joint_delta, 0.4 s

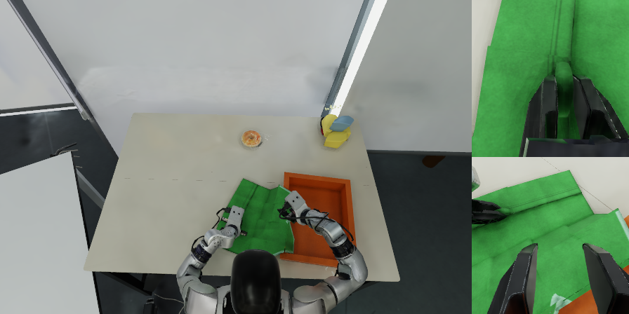R joints -55 -65 16 -17 75 68 11, 338 -109 162, 54 57 -62, 72 -70 -1, 36. L joints -36 26 -25 -14 -74 60 50, 338 55 18, 69 -23 -69, -30 -95 1, 12. Camera -82 47 1122, 55 2 -84, 5 -100 0

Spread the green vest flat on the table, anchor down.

R500500500500500500500499 L442532607498294601605488
